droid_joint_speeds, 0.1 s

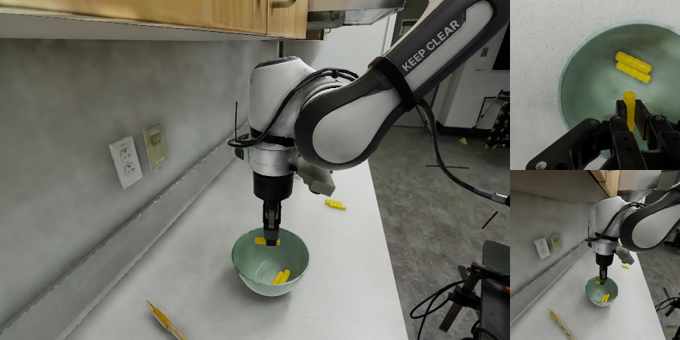R joints 0 26 21 -112 -14 136 -5, 579 211 116, -1 0 -100, -57 82 0, 10. Camera 344 542 484, 58 -68 -45, -77 -64 -1

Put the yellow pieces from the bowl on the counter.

[-0.27, -0.18, 0.04, -0.27, 0.05, 0.10, -0.67, 1.00]
